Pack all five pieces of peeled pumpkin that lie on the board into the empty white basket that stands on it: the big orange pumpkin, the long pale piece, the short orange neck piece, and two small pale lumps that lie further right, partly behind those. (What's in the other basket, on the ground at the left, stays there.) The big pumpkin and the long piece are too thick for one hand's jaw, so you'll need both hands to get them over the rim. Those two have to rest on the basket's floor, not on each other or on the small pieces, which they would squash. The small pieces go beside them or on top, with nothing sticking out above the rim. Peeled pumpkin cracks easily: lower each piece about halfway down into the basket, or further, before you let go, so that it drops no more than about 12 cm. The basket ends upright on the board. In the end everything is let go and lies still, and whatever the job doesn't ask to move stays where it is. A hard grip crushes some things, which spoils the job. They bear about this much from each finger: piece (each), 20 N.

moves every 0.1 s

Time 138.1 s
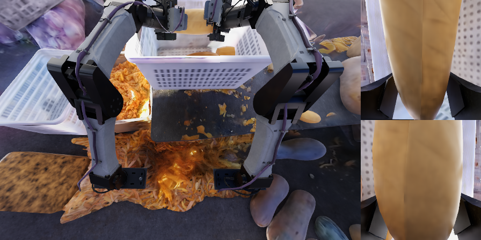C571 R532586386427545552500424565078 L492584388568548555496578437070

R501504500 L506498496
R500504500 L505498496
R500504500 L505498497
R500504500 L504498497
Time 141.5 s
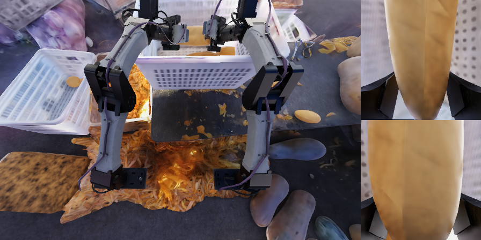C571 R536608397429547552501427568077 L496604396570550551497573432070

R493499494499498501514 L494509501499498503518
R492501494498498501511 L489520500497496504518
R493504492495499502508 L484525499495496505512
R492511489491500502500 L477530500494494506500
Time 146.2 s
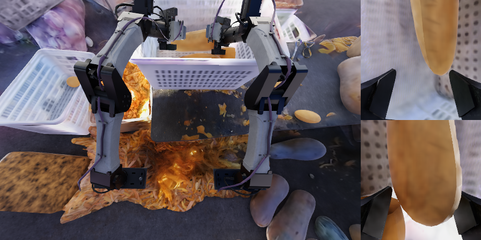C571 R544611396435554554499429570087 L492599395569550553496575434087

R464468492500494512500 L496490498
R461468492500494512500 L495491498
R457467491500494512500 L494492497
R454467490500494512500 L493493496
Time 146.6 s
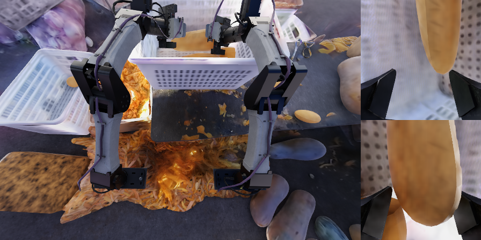C571 R543611396436554554500429571087 L492596394569549553497576435087

R451467490499494513500 L492494496
R448467488499494513500 L493495496
R446467486498493514500 L493496496
R447467486499492514500 L493498496
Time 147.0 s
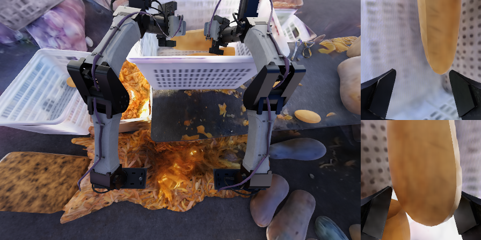C571 R542611396438555556505432573087 L492594394569548553497576435087

R448465486500492513500 L492499496
R449465485499492514500 L492498497
R451465485497494516500 L492498497
R452465483494496518500 L491500497
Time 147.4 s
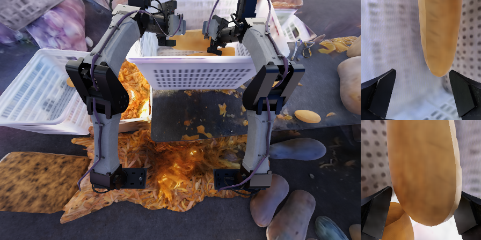C571 R540612396437555555510435575087 L492593393570548553497576435087

R452465482490499521500 L491499497
R453466480487501523500 L490499497
R452466479484503526500 L490500497
R450465478483503528500 L490502498
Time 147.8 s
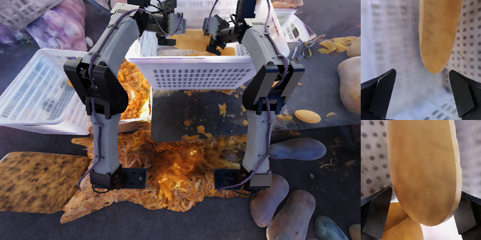C571 R541613395440556557522443579087 L492591393570548553497576436087

R449465477483502529500 L490503499
R450464478485500527500 L490504499
R450464479487499526500 L490504499
R450462480489496524500 L491503500
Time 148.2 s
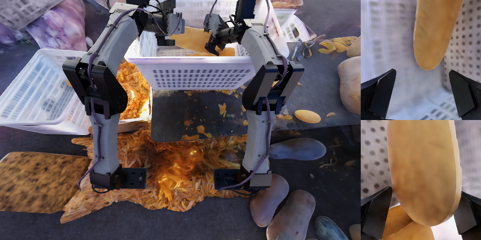C571 R540615394441556558534452581087 L491592392569549553497575434087

R450461481492495522500 L494501500
R451461481493493521500 L498500500
R451461481493493521500
R451461481494493521500 L502498500
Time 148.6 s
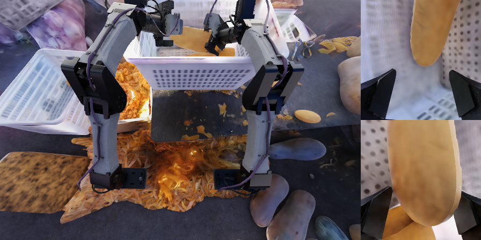C571 R540615394441556558535453581087 L489593392569550552497574433087

R451460481494493521500 L502497501
R451461481494493521500 L502497501
R450460481494493521500 L502497501
R450460481494493521500 L501497501
R451460481494493521500 L501498501
R451461481494493521500 L501498501
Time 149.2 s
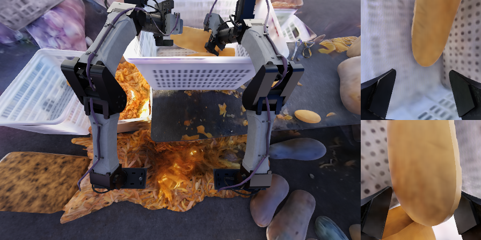C571 R540615394441556558535453581087 L489592392569550553496575434087

R450461481494493521500
R451461481494493521500
R451460481494493521500 L501503500
R450461481494492521500 L501504500
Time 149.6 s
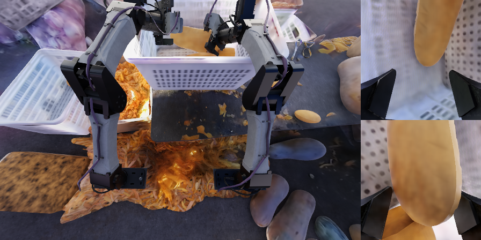C571 R540615394441556558535454581087 L490591392569549553497575434087

R450461481494492520500 L501504499
R451460481494492521500 L500504500
R451460481494492521500 L500504500
R451460481494492520500 L500504500
R450460481494492520500 L500504500
R450460481494492521500 L500504500
R451460481494493521500 L500504500
R450460481494492520500 L500504500
R451460481494492520500 L500504500
R451460481494492520500 L500504500
R463457489499495517500 L499504498
R475454497504497514500 L497504497498498500500
R487451505508499511500 L496504495497497500500
R499447512513501507500 L495495496499496500500
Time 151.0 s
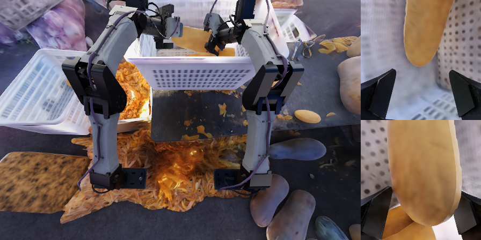C571 R540615394441556558535454581087 L489597391569553550496572431087

R498447512513500508500 L493486495500495499500
R497447512513500508500 L490480494500493499500
R497447511513500508500 L488478494500491499500
R497447512513500508500 L487480495500490500500
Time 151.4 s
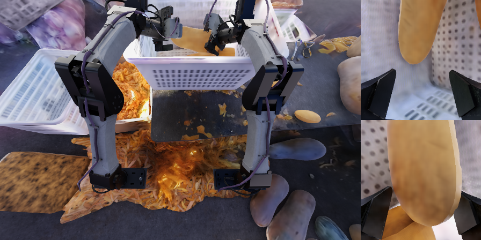C571 R540615394441556558535453581087 L488597388567555550498569427087

R497447511513500509500 L486483495499489500500
R497447511513500509500 L485486495499489500500
R497446511514499508500 L485488495498489500500
R497444511515498508500 L485487495498489500500
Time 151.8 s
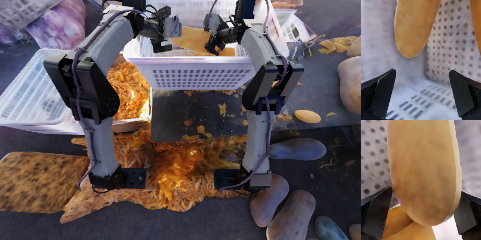C571 R540615394441556558535453581087 L486597385564557551502566424087

R496443511516496507500 L484486495498489500500
R496441511517494507500 L483487493498489500500
R495444510517493506500 L483488492497488500500
R494447509518491505500 L482489493497488501500
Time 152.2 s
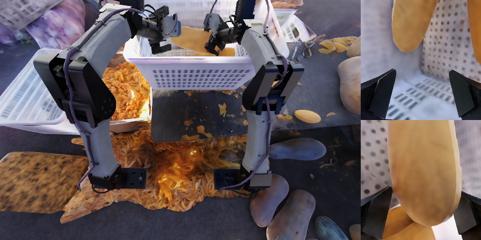C571 R540615394440556557534453581087 L483596382560560553507562422087

R494449509518489504500 L482489493497488501500
R494451508518489503500 L482491492496488501500
R494452507519487503500 L484493493497490501500
R494453506519486503500 L487493495498492501500
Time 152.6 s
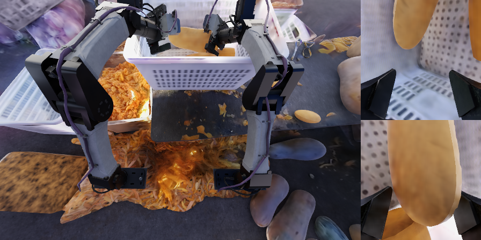C571 R539614394437554556528449581087 L481595381557561555512560421087

R492454504521482502500 L489494497499494501500
R489454501522480502500 L490494497499495500500
R486455499523478502500 L490494497499495500500
R485457498523478503500 L490493497499495500500
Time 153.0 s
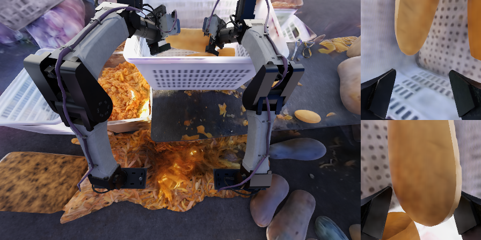C571 R537612394432551552517441579087 L481595381556562555513559420087

R486459497521480503500 L491492499500496501500
R487462496519482504500 L493493500501497501500
R487465496517483503500 L495497500
R487468495517484503500 L498500500
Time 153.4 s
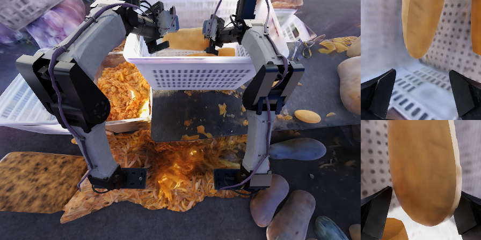C571 R534609395425545548506432573087 L478593380554562557515560421087

R491470495514486503500 L500502501
R490473495514487502500 L500502501
R490475495515487501500 L501502501
R491477496513488501500 L501502501
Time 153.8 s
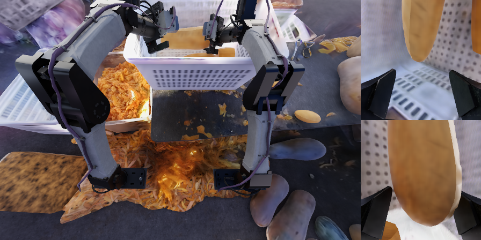C571 R532607395422543547501427568087 L478593380553562557515560421087

R492478495511490501500 L501502501
R494480495509491502500 L501502501
R494481495508492502500 L501502501
R494482495508492502500 L501502501
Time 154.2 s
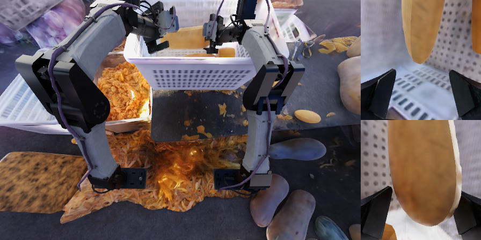C571 R532607395422542546500426567087 L478593380553562557515560421087

R495482495507493502500
R495483495506493502500
R497485496504495502500
R498487496503496503500
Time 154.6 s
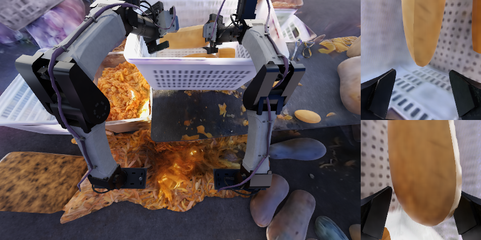C571 R531605395420540545496422562087 L478593380553562557515560421087

R498489496501498503500
R498490496500498503500
R497490497500498503500
R498490497500498503500
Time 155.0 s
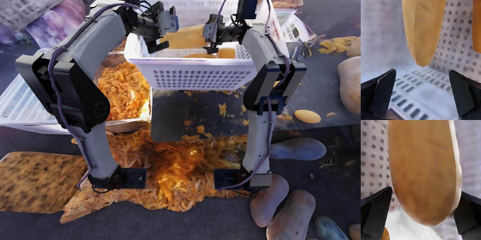C571 R531605395420540545495421562087 L478593380553562557515560421087

R497490497500498503500
R496490497500498503500 L503505503500499502500
R495490497500498503500 L506509506501498505500
R496490497500498503500 L511516512502497508500
R496490497500498503500 L515522517503496511500
R496490497500498503500 L519526521503496511500
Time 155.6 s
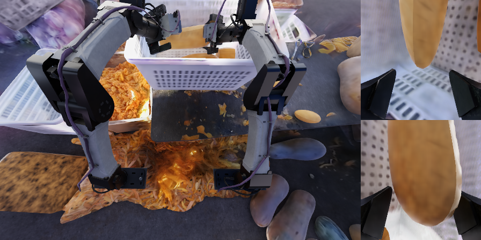C571 R531605395420540545495422562087 L480597382547565559514561422087

R496491497500498503500 L519526522503497509500
R496491497500498503500 L513520522503498506500
R496490497501498503500 L508515521503498504500
R496490497501497503500 L507512519503499503500
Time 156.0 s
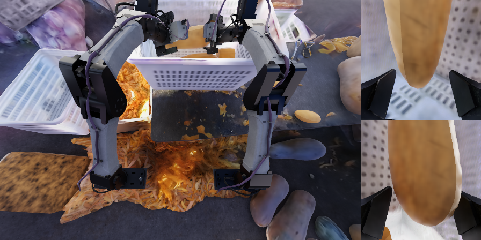C571 R531605394420540544496422563087 L483603388543567561513563423087

R496490498502497502500 L508512515502500502500
R495491498502497502500 L509513511
R495491498502497502500 L508512507
R496492498502497502500 L508511506
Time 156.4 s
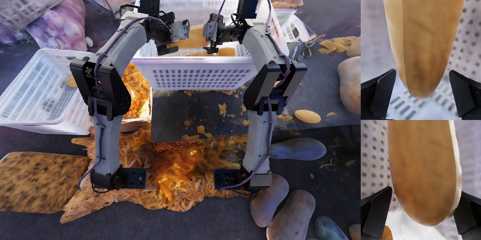C571 R531605394420540544497423564087 L484605392542565563513564424087

R496492499503497502500 L508511505
R496492499503497502500 L508512505
R495492498502497502500 L508515505
R496492498502497502500 L507515504498500503500
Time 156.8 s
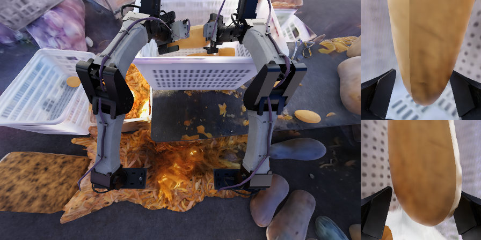C571 R531605394420540544497423564087 L484606394542565563513565425087

R496492499502497502500 L507514501498500503500
R496492499502497502500 L506512499
R495492499503497502500 L507510498
R495493499503497502500 L506509498
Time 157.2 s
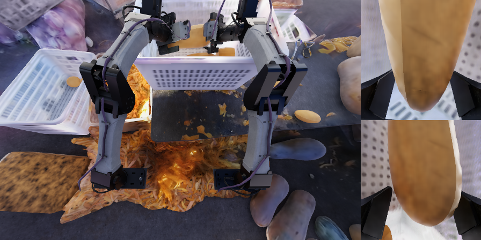C571 R531604394420540544496423564087 L485607395541565563513565425087

R496495499502497502500 L506509498499501502494
R496496499502497502500 L506509498499501501494
R496496499502497502500 L504509499499501501488
R496496499502497503500 L501508500499501501488
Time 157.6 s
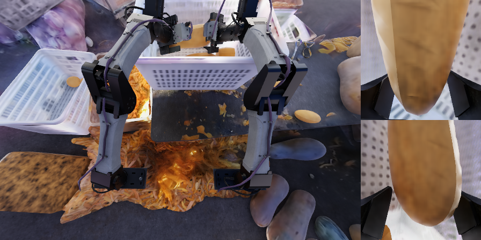C571 R531604394420540545496423563087 L486608394541566563512564424076

R496496499502497503500 L500507501499500501488
R495496498502497503500 L499502502500500500488
R494495498502497503500 L499501501500500500488
R494495498501497503500 L499501501500500500494
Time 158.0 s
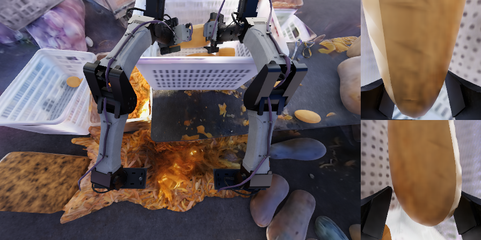C571 R532604394420541545496422563087 L486609394541566562511564424071

R495495498501497503500 L499501500500500500494
R495495498501497503500 L499501500500500500494
R495495498501497503500 L499501500500500500504
R495495498502497503500
R495495498502497503500
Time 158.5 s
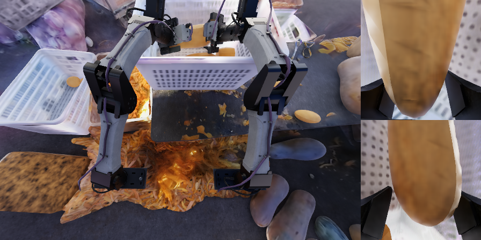C571 R532604394420541545496422563087 L487609394541567562511564424071

R495495498502497503500
R495494499502496503500
R495494499502496503500
R496502495496498503500 L499494505503500500500
R496509492492500503500 L498490509506499500500
R497510491491500503500 L498489509506499501500
R497513489488501504500 L498485511508499501500
R497516486485501505500 L498482514510499501500
R497516486485501505500 L498482514510499501500
R497516486485501505500 L499482514509499501500
R497516486485501505500 L499482513509499501500
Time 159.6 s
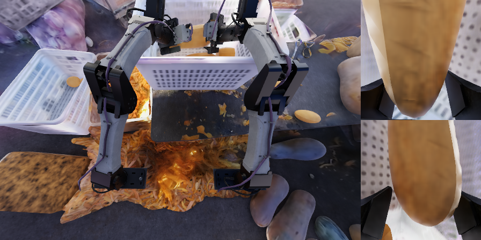C571 R532604394421541545496423563087 L487610394541567562511564424071

R497516486485501505500 L499481513510499501500
R497516486486501505500 L498481513510499501500
R496515487486501505500 L498480514510500501500
R496514488487500505500 L498479513510500501500
